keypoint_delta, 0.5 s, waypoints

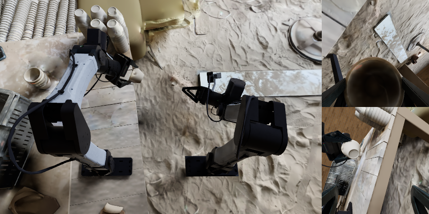R 115 725 306, -89 16 42, 32 88 35, 95. L -116 682 357, 54 82 20, 46 -48 75, 68. Camera 1294, 0 95 30, 100 0 0

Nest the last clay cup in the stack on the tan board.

R501495498500500497493492498 L449474474424535530416515536
